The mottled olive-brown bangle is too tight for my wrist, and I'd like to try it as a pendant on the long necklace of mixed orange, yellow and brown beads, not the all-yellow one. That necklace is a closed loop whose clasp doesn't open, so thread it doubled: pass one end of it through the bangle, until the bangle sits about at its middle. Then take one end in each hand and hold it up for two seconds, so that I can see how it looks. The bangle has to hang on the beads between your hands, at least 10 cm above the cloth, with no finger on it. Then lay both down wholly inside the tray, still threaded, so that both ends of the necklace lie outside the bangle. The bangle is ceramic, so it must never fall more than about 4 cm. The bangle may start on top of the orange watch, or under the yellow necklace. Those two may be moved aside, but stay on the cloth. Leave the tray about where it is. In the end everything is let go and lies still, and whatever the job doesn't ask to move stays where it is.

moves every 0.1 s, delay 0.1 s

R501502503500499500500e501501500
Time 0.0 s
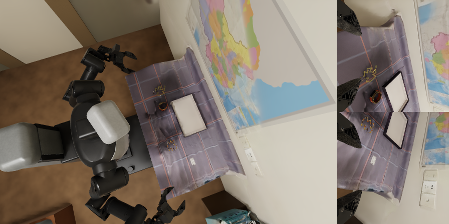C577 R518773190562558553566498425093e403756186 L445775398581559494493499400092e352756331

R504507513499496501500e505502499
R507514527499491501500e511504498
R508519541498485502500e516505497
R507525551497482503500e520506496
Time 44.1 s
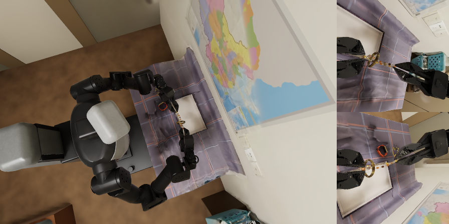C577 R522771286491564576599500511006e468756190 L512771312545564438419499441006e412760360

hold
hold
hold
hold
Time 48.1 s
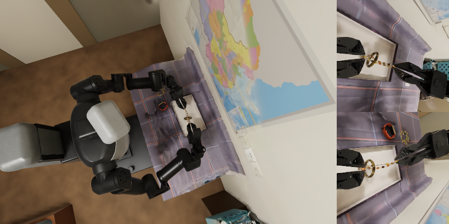C577 R538800299491564576599500512006e472758204 L528800325545564438419500441006e415761357

R496507510 L495508512
R494504513 L494505515
R495502514 L493504515
R495501514 L492503515
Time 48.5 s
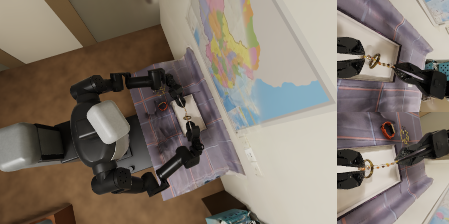C577 R536803304491564576599501511006e472758206 L527802329545564438419500441006e413760358

R495500514 L493503516
R495500514 L493503516
R495500514 L493503515
R495502513e503498500 L493505514
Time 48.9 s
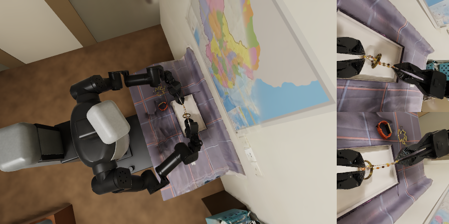C577 R534803309491564576599501511006e471759209 L525802334545564438419500441006e411760360

R495504512e504497500 L493507513
R498509503497500499495 L496511506502500502495
R501513496495501499495 L499514498504500503495
R504514492495501499495 L501514493504500503495
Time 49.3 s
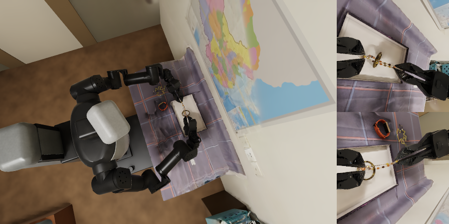C577 R533805313492566575599500511006e473758210 L523805339544566439419500441006e410759362

R504513491495500500495 L503513491504500502495
R505513490495500500495 L503513492504500503495
R504513491496500500495 L503513492503500503495
R504513490497500500495e505496493 L503511494503500502495
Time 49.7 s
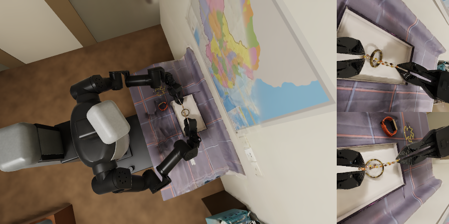C577 R534810310492570571599500511006e474757210 L524810336542571443419500441006e412760360

R504512490497500500495e505496492 L501511495
R505510489 L501510495
R503509491498500499495 L501510497502500501495
R503509491 L500510497
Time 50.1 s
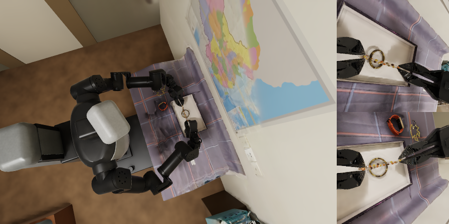C577 R536814306492573568599500511006e475756208 L525814334541573445420500441006e414760359

R501507495 L501505498
R501507494499501501495 L500505498
R502507494 L501505499501500501495
R502508493498500500495 L501506498
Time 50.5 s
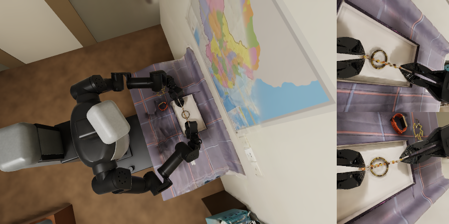C577 R536816304493574567599500511006e476756208 L525816333540574446420500441006e415760359

R502507493 L501506498
R502505494 L500506499501500501495
R502505494 L500505499
R502505495 L501504499
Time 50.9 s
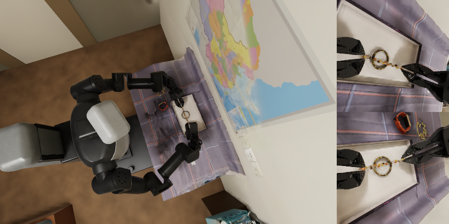C577 R537818303493575566599500512006e476756207 L525818333539575446419499441006e415760358

R502505495499501500495 L500504499
R502504495 L500504499502500500495
R501504495 L500504499
R501504496 L500503498
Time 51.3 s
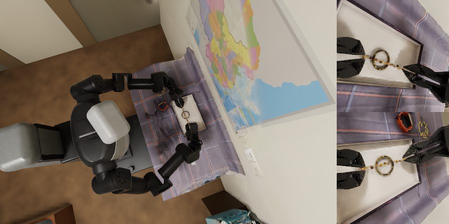C577 R537819301493575566599500511006e476756207 L525819333539576447420500441006e416760358

R501504497 L500502499
R501504496499500500495 L500503499
R502504496 L500504499
R502504495 L500505499
